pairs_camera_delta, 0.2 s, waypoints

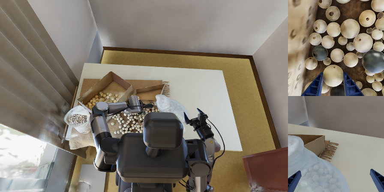R 349 115 1157, -27 -69 67, 96 -26 12, 101. L -32 107 1394, 16 14 98, 11 98 -16, 28. Camera 1315, 1 -46 -89

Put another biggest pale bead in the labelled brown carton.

L: position x=+0 y=+0 z=-5 grip=-6
